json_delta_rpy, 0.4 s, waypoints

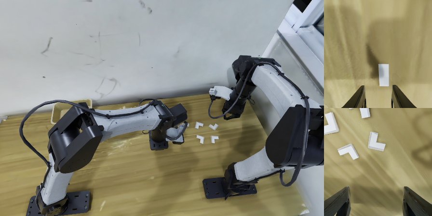R 260 -341 139, -2 0 -100, 84 -54 -2, 56. L 187 -47 35, 1 0 -100, -100 -2 -1, 28. Camera -79 3 729, 54 -11 -84, -10 -99 6

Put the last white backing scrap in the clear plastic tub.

{"right": {"position": {"x": -0.1, "y": 0.1, "z": 0.0}, "rotation": {"roll": 0.0, "pitch": 0.0, "yaw": 0.1}}, "left": {"position": {"x": -4.6, "y": 2.4, "z": -10.3}, "rotation": {"roll": 1.2, "pitch": 0.8, "yaw": 0.0}, "grip": 0.29}}
